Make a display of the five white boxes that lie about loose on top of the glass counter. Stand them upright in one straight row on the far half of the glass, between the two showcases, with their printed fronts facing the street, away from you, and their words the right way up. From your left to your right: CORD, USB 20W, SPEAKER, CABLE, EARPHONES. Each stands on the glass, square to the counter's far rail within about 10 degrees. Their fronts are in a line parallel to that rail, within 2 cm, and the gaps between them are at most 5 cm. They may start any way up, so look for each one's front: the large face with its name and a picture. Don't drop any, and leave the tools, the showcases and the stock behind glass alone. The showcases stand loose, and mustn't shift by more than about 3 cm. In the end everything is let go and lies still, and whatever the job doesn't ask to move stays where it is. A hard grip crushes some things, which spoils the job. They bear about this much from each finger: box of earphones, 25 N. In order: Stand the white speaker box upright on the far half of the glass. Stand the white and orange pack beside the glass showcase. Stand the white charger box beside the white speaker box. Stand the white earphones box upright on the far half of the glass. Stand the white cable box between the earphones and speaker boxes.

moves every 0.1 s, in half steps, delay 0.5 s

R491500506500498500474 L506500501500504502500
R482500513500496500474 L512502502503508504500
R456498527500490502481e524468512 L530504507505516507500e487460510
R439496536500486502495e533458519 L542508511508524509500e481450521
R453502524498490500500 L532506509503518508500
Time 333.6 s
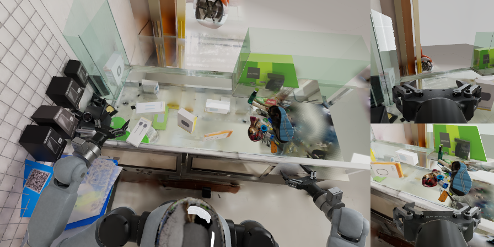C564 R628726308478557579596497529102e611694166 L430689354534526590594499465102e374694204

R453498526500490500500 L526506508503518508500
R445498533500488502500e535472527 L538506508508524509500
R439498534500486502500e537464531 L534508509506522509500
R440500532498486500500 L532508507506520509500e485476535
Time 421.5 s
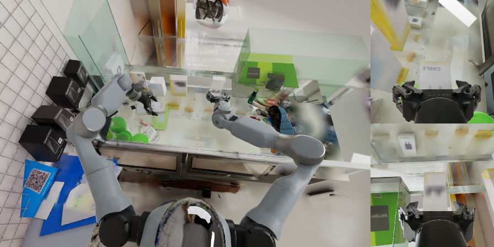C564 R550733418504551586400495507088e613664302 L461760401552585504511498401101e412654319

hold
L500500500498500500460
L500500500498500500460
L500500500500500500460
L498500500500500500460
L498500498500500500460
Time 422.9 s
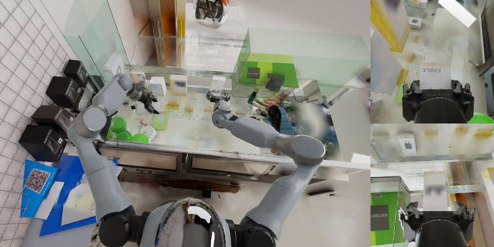C564 R550733418504551586400495507088e613664302 L462759402552585504511498401072e412655319

R498496474499490518510 L510452496497496496490
R494496462498484525500 L515442492495494493490
R499496456498482529500 L536444484488490486490
R499498454497484529500 L553452477482486479490
R499502468497490519500 L538474484487492484490
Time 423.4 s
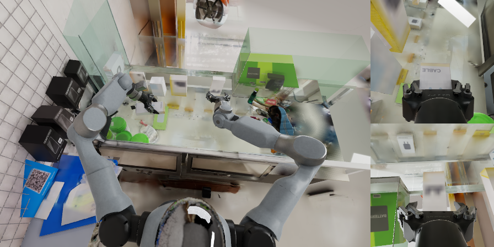C564 R549732418501551586400493506095e615664300 L462758401552585504511498401072e412654319

R495498470499490518500 L536474482487490484490
R490496461498484525500 L549466480482486479490
R499500468497490517500 L542472481487490484490
R499498468499490518500 L542474481485492482490
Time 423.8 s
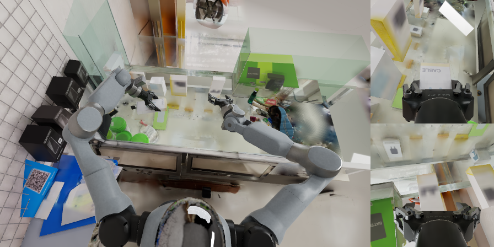C564 R548730411482550585403475495101e625666291 L467747399558581502516491402072e411650317

R485492458498484525500 L551464478480488477490
R501500467497490519500 L538474484485490484490
R495494466499490518500 L538474484485490484490
R485490458498486525500 L551464480480488477490
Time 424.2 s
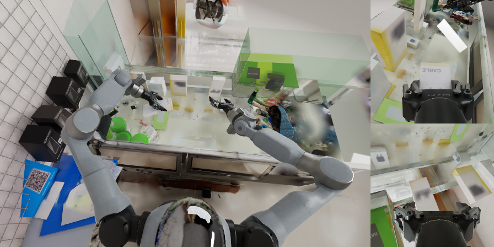C564 R547729405468547582409461487101e632669281 L476742395568573499521479405072e409651316

R495496466497490519500 L540474484485492482490
R493494467499490518500 L538476482485492484490
R485486458498486527500 L548462482480488479490
R493496467497490519500 L538474482483494484490e487516496
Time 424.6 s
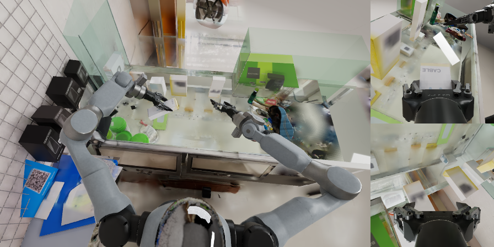C564 R546727398455542579417448480101e637671274 L485736392577563496524465409072e407652316

R493492469497490519500 L540476482483494482490e489518498
R483482458498486525500 L548462482478490477490
R493492471499490516500e506494485 L536474484483494484490
R489492467497490519500e504492489 L538474484483494484490
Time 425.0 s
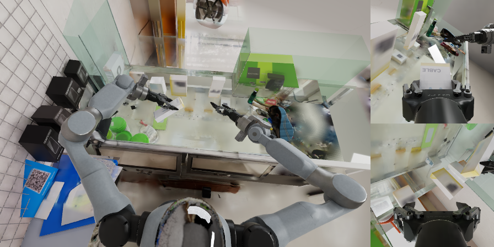C564 R543723391441533574429435473101e640674267 L494729389586551496525451416072e405654315

R483482458498486525500 L548462484478490477490
R491494469497490517500 L536474482483494484490
R489496469497490519500 L535476480483494484490
R481482458498486527500 L546458485478490477490e502498500
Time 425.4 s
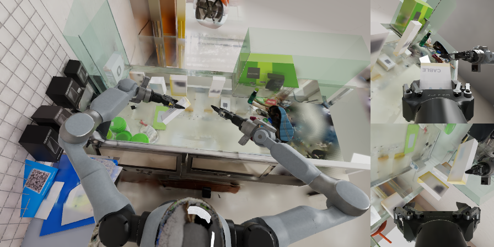C564 R541720384431524568442425468101e642675262 L502722385592539495522438425072e403657314

R489494469497490517500 L538474482483496484490e509492505
R489494471497490517500e500494500 L536480482484498486490
R484484464498488523500e499492504 L538466486481494481490
R487494470497490517500 L536474482481496485490
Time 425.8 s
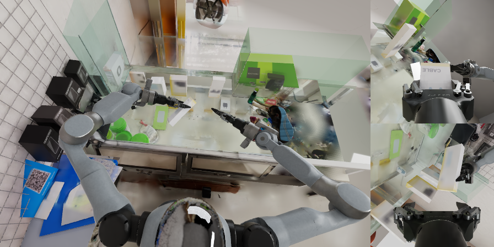C564 R538716378423514562457417464101e643675259 L510716383596527496518427434072e402659314

R488494474496490513500 L528478485484498488490
R488492476496490513500 L525478490486496488490
R489496480498492511500 L525482490488496488490
R491498483497494509500 L518486489491498491490e509492505
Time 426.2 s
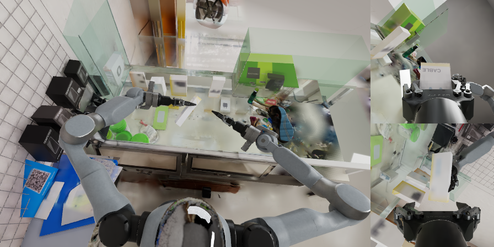C564 R535711371417501555474411462101e643676259 L518709380599513499510417445072e402659314

R492500485497496509500e497490509 L515488494493498493490e511488504
R494502489499498506500e498488511 L513490494
R492504489498496502500 L509494494495500497490
R492500491498496502500 L508492497495500497490
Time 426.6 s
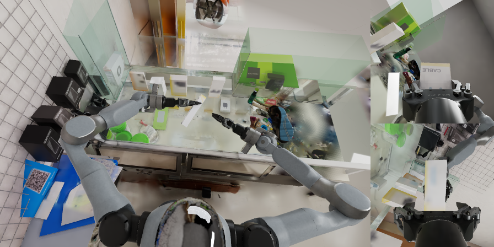C564 R533708366414494550484409462101e643676259 L523705379600505500504412454072e402660314

R492500491499496504500 L509492494495500497490
R494500491 L511494494495500497490
R494504491499496504500 L511494494495500495490
R494504491 L510494496
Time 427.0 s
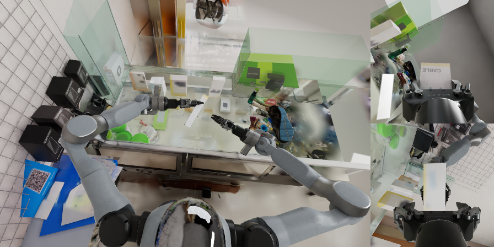C564 R532707363413489548491408462101e643675260 L526702377600499502500409458072e403659315

R495508497 L508496497
R497506496 L506496497
R497506496 L504498497
R497506496e499492504
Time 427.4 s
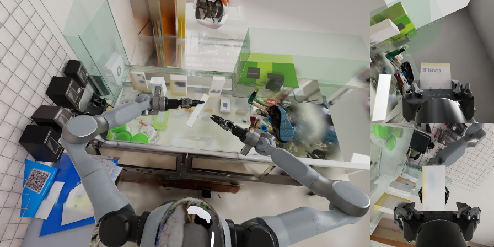C564 R532706362412486546495408462101e643675260 L527701377600497503498408461072e403659315

R497506496
R496502499
hold
hold
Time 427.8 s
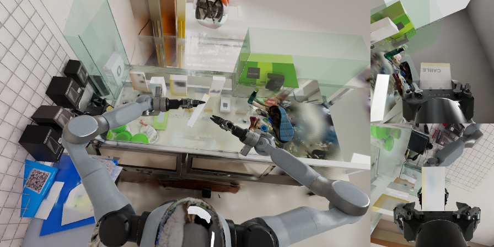C564 R531705362412485545496408462101e642675261 L528700376600496502497408462072e403660315

hold
hold
R483500509
R466496516
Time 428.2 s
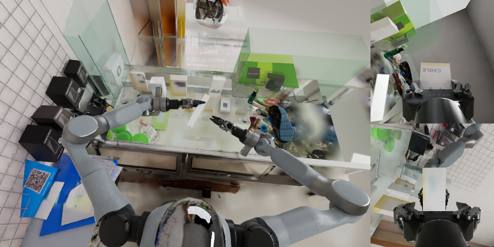C564 R531706361412486545496408462101e642674261 L528700376600496502497408462072e403660315

R456496519
R458496519
R464496518
R474498514
R485498510
R487500510
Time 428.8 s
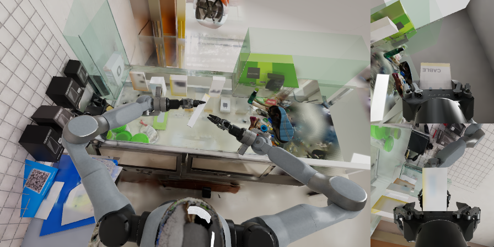C564 R527706363412486545496407462101e641674265 L529700376600496502497408462072e403660315

R487498510
R487498508e492488513
R491500508e494488511
R493500505
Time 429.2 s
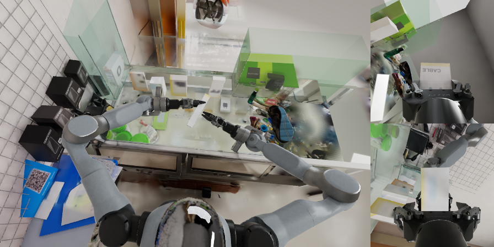C564 R520705366412486545496408462101e638673271 L529700376600496502497408462072e403660315

R493500507
R493500507
R493500507
R497498505
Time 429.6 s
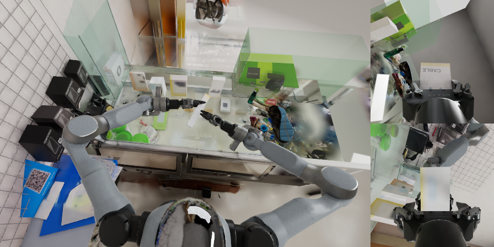C564 R518704367412485545496407462101e637673273 L529700376600495502497408462072e403660315

hold
hold
hold
R500500502500502498460
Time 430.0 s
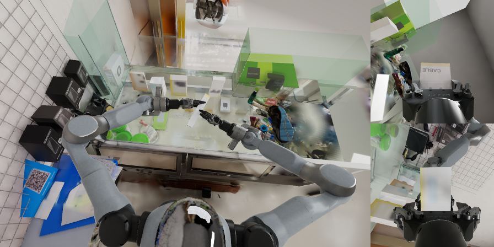C564 R516704368412486545496407462101e636672275 L529700376600495502497408462072e403660315

R500500502500502498460
R500496500500500500460
R502498502500500500460
R502498502500500500460
R502500500500500500460
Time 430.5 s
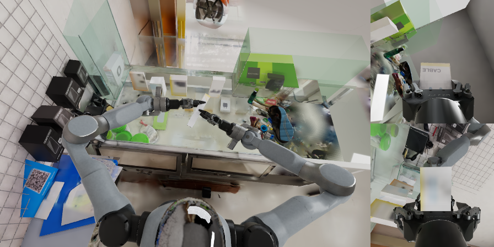C564 R515705369412486545495407462096e636672276 L529700376600495502497408462072e403660315

R502500500500500500460
hold
hold
hold
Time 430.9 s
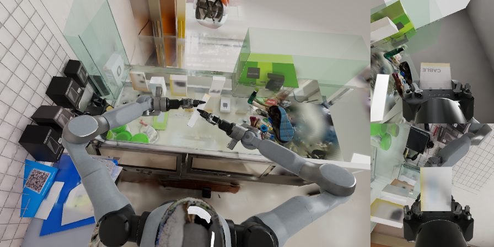C564 R515704369412486545495407463072e636672276 L529700376600496502497408462072e403660315

hold
L498500500498500500530
L498500500498500500530
L490502502500498500528
L482502501500498500511
L458504501
L439504500
L426506504501498504500
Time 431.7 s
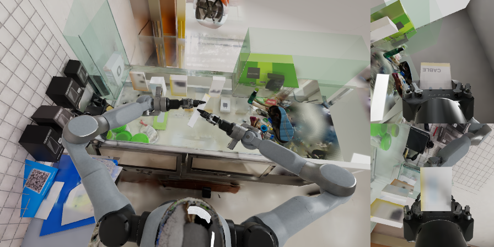C564 R516704369412486545495407462072e636672275 L529700376600496502497407462082e403660315

L424504506503496506500
L446500507
R499502506497502505490 L455500507504496510500
R498502514493504509490 L451498508508494515500
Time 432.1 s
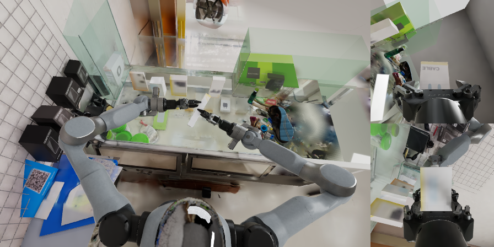C564 R516704369412486545495407462072e636672275 L523700376600495502496408462101e400660313

R498506527485506519490 L444490515510492515500
R500508536480508526490 L451498510508492515500e481470471
R498514539478510528490e477514536 L457498509506494513500e486468474
R498514541476510528490e476510538 L459498509508494513500
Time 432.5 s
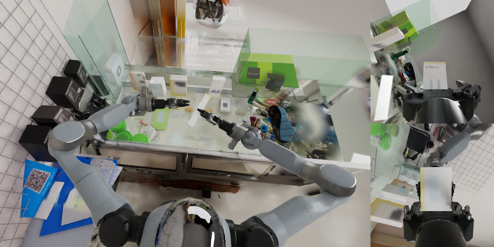C564 R516704369412486545496407463072e636672276 L510701377600498504500408460101e393659308

R496518541476508528490 L461500508506494513500
R498518541476508528490 L463496508506494511500
R498516541478510530490 L469498507506494509500
R498512541478510530490e468510540 L469500507506494509500e497472484
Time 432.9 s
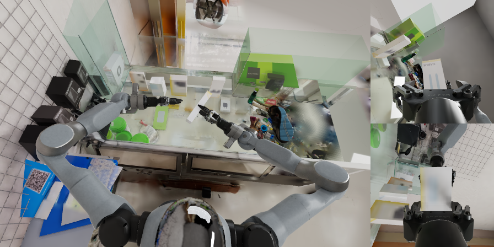C564 R516704375417479552508404473072e634675280 L500699379599508509511412454101e388654301

R499514543476510530490e465502544 L472500504504496510500e502468486
R496516541478508528490 L475498506504496510500
R496516539480510529490 L476500504503496508500
R498516541479510532490e463512536 L474500504503496508500
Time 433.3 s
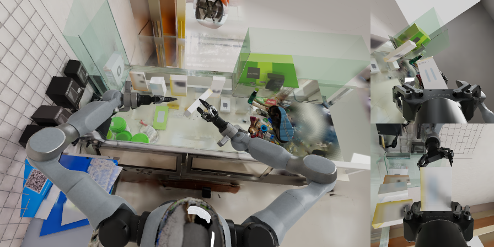C564 R516706384427472562527404489072e629679287 L493699381598515514520415451101e385650297

R496514541479510532490e460500539 L476500504503496508500e504476489
R496516539480510527490 L479498505505496507500e507472491
R496516539480510529490 L480500503503498508500
R498516541479512532490e460508531 L480500503503498508500
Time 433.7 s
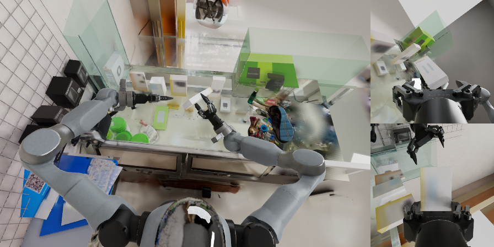C564 R516708393439468572547412501072e623681294 L487698382596521518527419448101e385646293

R500514540481512531490e455498536 L479500505503496506500
R496514537482510529490 L477500506503496506500
R500518540480512529490 L478502503503496508500e509474491
R500516540481512531490e460506527 L479498505503496508500e513468492
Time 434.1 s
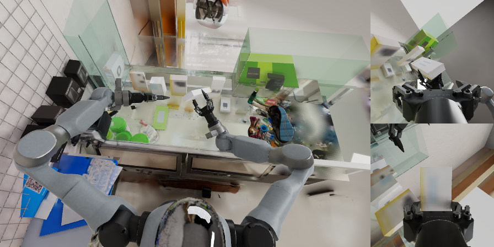C564 R517711402452468582565425509072e616684300 L483698383595524521532422447101e384643290

R502516540483512533490e454496530 L481498505503496508500
R502514540483514531490 L479500505503496506500
R507518541482516529490 L476500504505496507500
R507516541483514531490 L475500506505496507500e506478489
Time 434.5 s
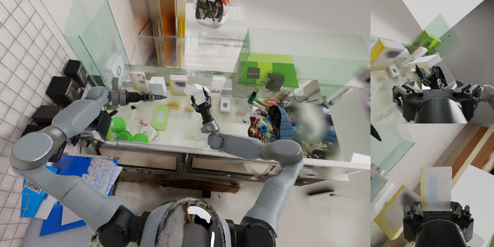C564 R517715411467472590581443512072e608686306 L479697384593528523536425445101e383642288

R511520541483516531490e457492523 L481498505503496506500e511474494
R513518541485518533490e453482524 L485500504501498506500
R504512540486516529490 L486500502503498504500
R510518539486516527490 L488502502
